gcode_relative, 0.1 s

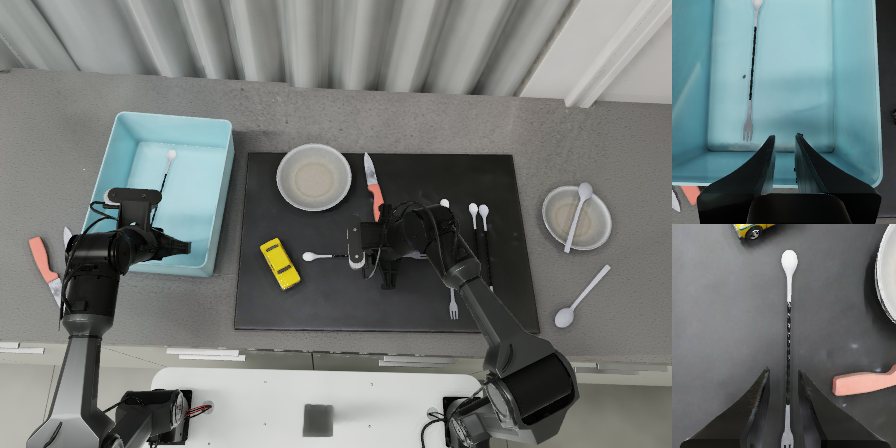R 290 -94 70, 10 28 -95, 99 4 12, 23. L 279 301 129, 42 2 -91, -4 -100 -4, 15. Camera 0 -1 921, 38 -2 -93, 3 -100 3

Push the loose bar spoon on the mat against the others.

T1 G91 G1 X1.4 Y0.7 Z-10.1 A-0.4 B1.4 C0.2 S24.5
T2 G91 G1 X24.3 Y7.8 Z-4.0 A1.2 B0.2 C-0.7 S15.4
